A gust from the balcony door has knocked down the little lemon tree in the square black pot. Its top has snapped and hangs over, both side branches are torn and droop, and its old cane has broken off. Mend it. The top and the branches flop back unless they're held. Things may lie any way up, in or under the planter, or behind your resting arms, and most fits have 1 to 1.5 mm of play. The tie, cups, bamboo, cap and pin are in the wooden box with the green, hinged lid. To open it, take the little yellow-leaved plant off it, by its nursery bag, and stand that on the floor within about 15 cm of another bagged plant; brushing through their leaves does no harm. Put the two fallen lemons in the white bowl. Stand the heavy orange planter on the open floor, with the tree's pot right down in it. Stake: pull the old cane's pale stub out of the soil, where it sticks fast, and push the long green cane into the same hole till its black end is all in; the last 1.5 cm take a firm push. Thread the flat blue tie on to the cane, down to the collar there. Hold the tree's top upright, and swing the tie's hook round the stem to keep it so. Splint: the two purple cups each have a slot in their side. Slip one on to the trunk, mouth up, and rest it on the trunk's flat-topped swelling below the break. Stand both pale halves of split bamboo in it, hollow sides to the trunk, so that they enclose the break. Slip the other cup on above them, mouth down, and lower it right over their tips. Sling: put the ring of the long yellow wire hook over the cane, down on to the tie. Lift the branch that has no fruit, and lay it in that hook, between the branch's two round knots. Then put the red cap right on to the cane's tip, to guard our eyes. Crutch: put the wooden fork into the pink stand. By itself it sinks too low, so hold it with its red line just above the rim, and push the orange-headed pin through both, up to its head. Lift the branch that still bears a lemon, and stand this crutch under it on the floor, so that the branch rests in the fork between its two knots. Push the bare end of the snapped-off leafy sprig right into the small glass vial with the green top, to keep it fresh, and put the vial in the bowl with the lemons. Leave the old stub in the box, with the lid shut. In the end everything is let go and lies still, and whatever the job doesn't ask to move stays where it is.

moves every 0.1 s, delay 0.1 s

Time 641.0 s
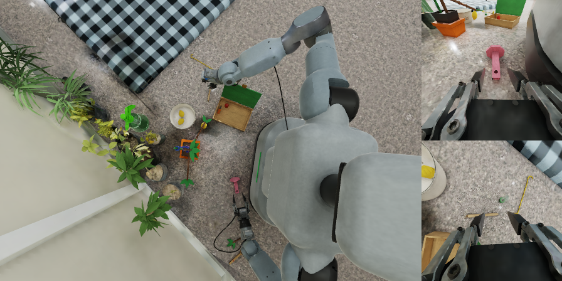C587 R497790349469592523516481597053e595672352 L540805182484549586598499519051e579684100

R513515525504508493500e486503501
R513517527504508493500e483502502 Le506502503
R509511522504505495500 Le507502503
R508510515503505496500
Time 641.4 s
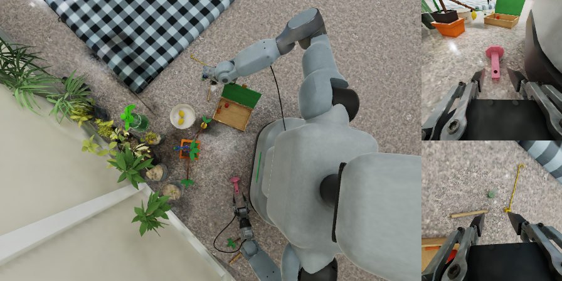C587 R501795359480593531523474594053e591674352 L541805182485549586598499518051e580684101

R509510513502505496500
R508510513502504496500e486497503
R507508512502504496500e484494505
R505505512502503497500
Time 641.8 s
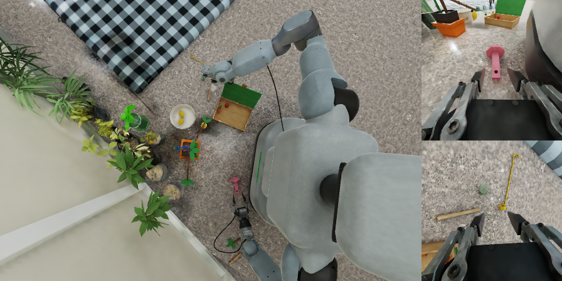C587 R505799364487593535528470591053e587675351 L540805182484549586598500518051e581684101

R504504509501502498500
R505505506501502498500
R504505505e490496503 Le506502503
R504505504501502498500e488493504 Le507502504
